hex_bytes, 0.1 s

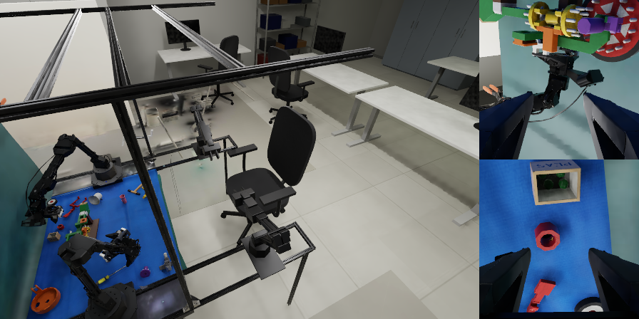R -1030 1072 771, -17 98 -1, -96 -17 -23, 44. L -662 1034 639, -92 17 36, -36 6 -93, 37. Camera 1182, 0 63 77, 100 0 0

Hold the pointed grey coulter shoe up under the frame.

7C78168438288077FB5408077FD7EE7FB8137BD6D4
